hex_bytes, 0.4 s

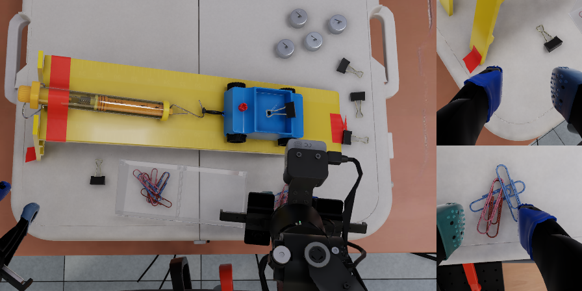R 73 607 21, 1 94 34, 100 2 -9, 35. L -252 544 20, 42 68 61, 82 0 -57, 37. Camera 638, -2 99 16, 100 2 0

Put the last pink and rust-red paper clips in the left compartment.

78D8027F8772759911A6C800800800800800800A13
